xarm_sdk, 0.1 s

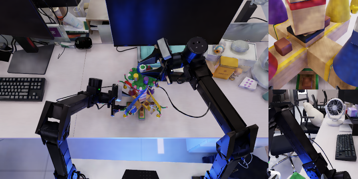R 365 1 377, -25 97 0, 97 25 -3, 39. L 361 70 64, 3 -94 -34, -100 -4 1, 58. Camera 13 3 945, 43 4 -90, 4 -100 -3
right.set_servo_cartesian([364.6, 0.9, 377.3, -98.0, -88.1, 22.7])
right.set_gripper_position(374)
left.set_servo_cartesian([360.5, 70.2, 64.1, 178.7, -69.9, -86.6])
left.set_gripper_position(561)

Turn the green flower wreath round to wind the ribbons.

right.set_servo_cartesian([362.3, 0.3, 377.0, -99.5, -88.3, 24.8])
right.set_gripper_position(387)
left.set_servo_cartesian([360.5, 70.2, 64.0, 178.6, -69.9, -86.5])
left.set_gripper_position(571)
